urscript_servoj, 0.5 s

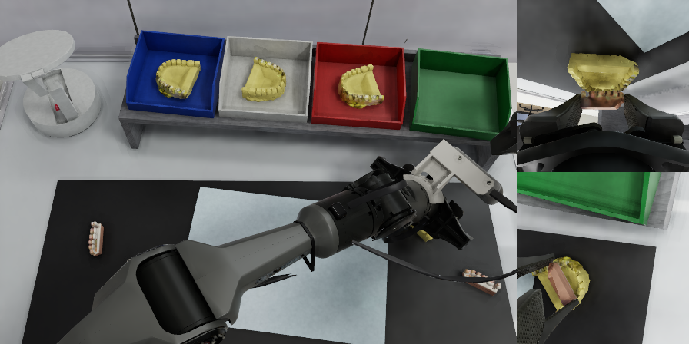R joints -18 98 -70 26 59 -36, 363 -353 162, 27 31 -91, 7 -95 -30, 84. L joints -58 148 -124 6 30 -12, 339 -256 57, 37 -55 -75, 80 60 -4, 51. Camera 1 -1 770, 48 0 -88, -2 -100 -1
servoj([-0.3153, 1.7042, -1.2202, 0.4516, 1.0318, -0.6224]) # right
rq_move(41) # right
servoj([-1.0131, 2.5792, -2.1659, 0.1127, 0.5207, -0.2060]) # left
rq_move(125) # left

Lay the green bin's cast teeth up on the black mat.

servoj([-0.2901, 1.6554, -1.2009, 0.5831, 1.0483, -0.4084]) # right
rq_move(21) # right
servoj([-1.0165, 2.5838, -2.1598, 0.1283, 0.5134, -0.2277]) # left
rq_move(50) # left
